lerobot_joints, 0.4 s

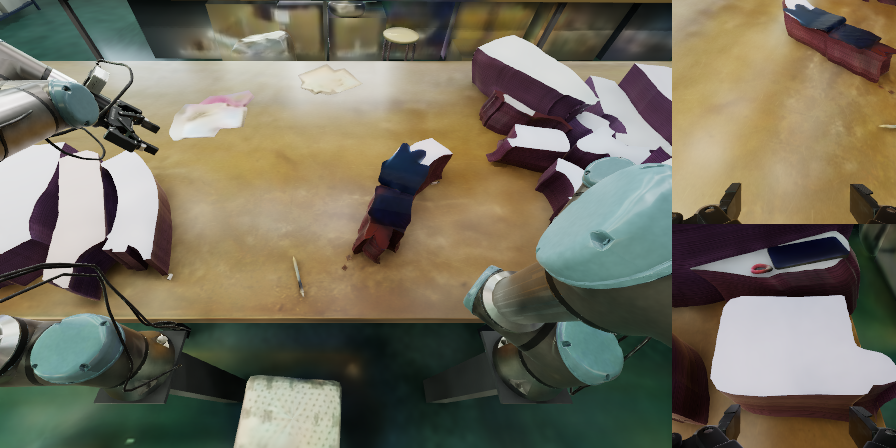R joints 46 -110 150 -155 -115 -138, 262 -701 147, -2 -58 -82, -100 4 0, 87. L joints 91 -96 111 -118 -125 -112, 480 460 307, 20 -58 -79, -95 -32 0, 88. Camera -112 -2 762, 58 0 -81, 0 -100 0
{"right_j1.pos": 45.6, "right_j2.pos": -110.3, "right_j3.pos": 150.2, "right_j4.pos": -155.4, "right_j5.pos": -114.9, "right_j6.pos": -138.0, "right_grip.pos": 100, "left_j1.pos": 91.4, "left_j2.pos": -96.2, "left_j3.pos": 111.2, "left_j4.pos": -118.1, "left_j5.pos": -125.2, "left_j6.pos": -111.7, "left_grip.pos": 100}

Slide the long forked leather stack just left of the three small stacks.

{"right_j1.pos": 48.8, "right_j2.pos": -106.9, "right_j3.pos": 144.7, "right_j4.pos": -150.4, "right_j5.pos": -114.7, "right_j6.pos": -133.2, "right_grip.pos": 99, "left_j1.pos": 91.5, "left_j2.pos": -96.2, "left_j3.pos": 111.3, "left_j4.pos": -117.9, "left_j5.pos": -125.2, "left_j6.pos": -111.6, "left_grip.pos": 100}
